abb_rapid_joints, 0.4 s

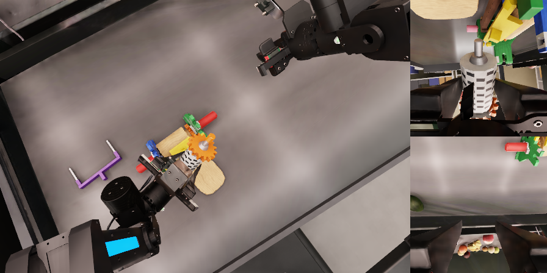R joints -2 115 60 -5 -8 0, 442 -235 292, 49 12 -86, -5 99 11, 46. L joints -13 159 64 51 54 47, 374 18 138, 22 -88 -41, 98 19 10, 46. Camera 298 22 767, 16 -11 -98, -58 -81 -1
T_ROB_R: MoveAbsJ [-1.9,115.4,60.5,-4.6,-8.4,-0.1], vmax, fine, tool0;
T_ROB_R: g_MoveTo 45.7;
T_ROB_L: MoveAbsJ [-13.2,159.3,63.7,50.6,53.9,47.5], vmax, fine, tool0;
T_ROB_L: g_MoveTo 45.8;

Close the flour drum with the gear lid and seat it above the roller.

T_ROB_R: MoveAbsJ [-6.9,111.7,65.3,-13.8,0.1,-0.3], vmax, fine, tool0;
T_ROB_R: g_MoveTo 46.2;
T_ROB_L: MoveAbsJ [-16.4,149.0,79.9,7.3,39.8,54.9], vmax, fine, tool0;
T_ROB_L: g_MoveTo 0.0;
